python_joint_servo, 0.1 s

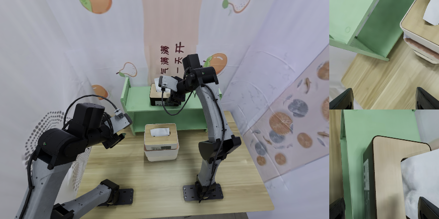R joints 12 103 134 -85 -29 -68, 363 -70 377, 40 58 -71, 91 -14 40, 74. L joints -27 58 93 -82 -3 34, 190 144 357, 63 -26 -73, -71 -56 -42, 61. Camera -122 -33 834, 65 -3 -76, -5 -100 -1
right.servo_j([0.207, 1.791, 2.333, -1.481, -0.508, -1.195])
right.gripper.move(0.074)
left.servo_j([-0.470, 1.008, 1.623, -1.437, -0.052, 0.597])
left.gripper.move(0.061)

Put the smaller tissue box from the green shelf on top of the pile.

right.servo_j([0.180, 1.817, 2.352, -1.437, -0.554, -1.218])
right.gripper.move(0.075)
left.gripper.move(0.062)
